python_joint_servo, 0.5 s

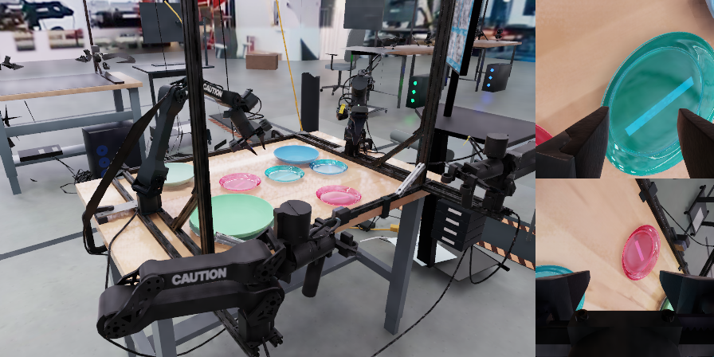R joints 39 39 36 -47 -6 86, -152 -304 161, -47 47 -74, -54 52 67, 80. L joints 16 115 89 -37 16 -56, 81 -17 100, -16 -49 -86, -32 -80 51, 35. Camera -1100 775 611, 75 -53 -41, -57 -82 0
right.servo_j([0.678, 0.676, 0.631, -0.815, -0.098, 1.501])
right.gripper.move(0.080)
left.servo_j([0.284, 2.009, 1.545, -0.648, 0.286, -0.983])
left.gripper.move(0.035)

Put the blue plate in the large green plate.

left.servo_j([0.249, 2.302, 1.802, -0.417, 0.156, -1.355])
